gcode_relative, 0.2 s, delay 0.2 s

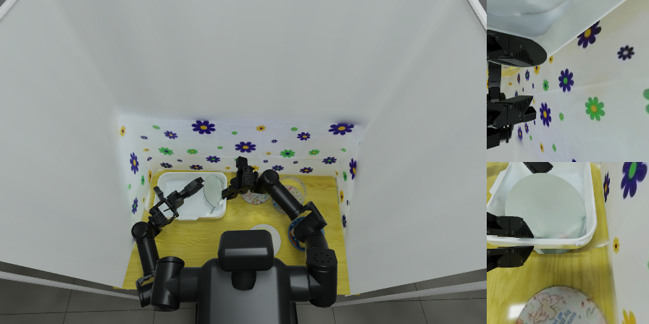R 444 82 69, 2 47 -88, -2 -88 -47, 14. L 483 198 158, 65 -75 -11, -4 -18 98, 56. Camera -85 -5 1349, 49 0 -87, -3 -100 -1

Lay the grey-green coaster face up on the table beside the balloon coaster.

T1 G91 G1 X0.0 Y0.0 Z0.0 A0.0 B0.0 C0.0 S6.9
T2 G91 G1 X-0.9 Y-4.4 Z-3.5 A-3.3 B0.4 C0.4 S55.4
